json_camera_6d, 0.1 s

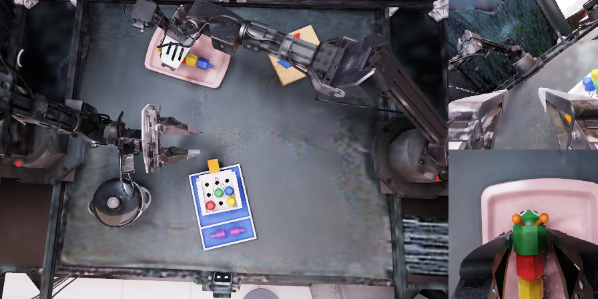R -145 -261 732, -47 -1 88, 30 -94 14, 36. L -62 -15 591, 99 12 -6, -8 88 46, 39. Camera 708, 0 -15 -99
{"right": {"position": [-0.145, -0.261, 0.732], "rotation": [-0.832, -0.332, -0.444, 0.300, -0.943, 0.144], "gripper": 0.036}, "left": {"position": [-0.062, -0.015, 0.591], "rotation": [-0.111, 0.452, -0.885, -0.081, 0.884, 0.461], "gripper": 0.039}}

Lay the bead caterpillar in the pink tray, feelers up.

{"right": {"position": [-0.147, -0.258, 0.731], "rotation": [-0.834, -0.327, -0.445, 0.294, -0.945, 0.143], "gripper": 0.025}, "left": {"position": [-0.062, -0.015, 0.591], "rotation": [-0.111, 0.452, -0.885, -0.080, 0.884, 0.461], "gripper": 0.040}}
